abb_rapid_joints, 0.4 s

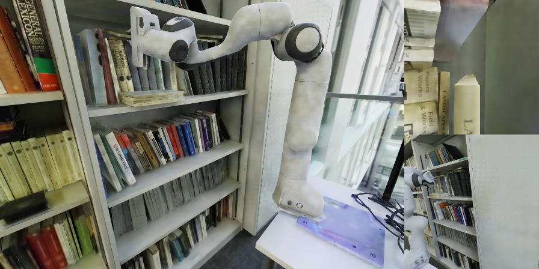R joints 19 -2 21 -99 -122 140 72, 563 392 701, 96 8 25, -26 4 97, 10. Camera -205 783 573, 66 -68 -33, -72 -69 -1
MoveAbsJ [18.6,-1.8,20.6,-98.6,-122.0,139.8,71.5], vmax, fine, tool0;
g_MoveTo 10.1;

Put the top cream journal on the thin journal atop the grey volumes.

MoveAbsJ [17.8,4.2,19.9,-91.2,-123.9,142.9,72.2], vmax, fine, tool0;
g_MoveTo 0.0;
